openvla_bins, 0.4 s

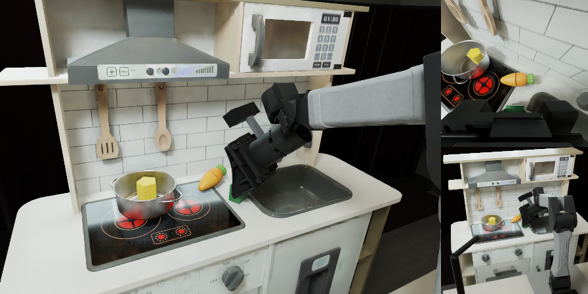R 44 94 630, -64 47 61, 54 -29 79, 34. Camera 355, 5 -92 -39

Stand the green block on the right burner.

125 112 115 135 128 132 0
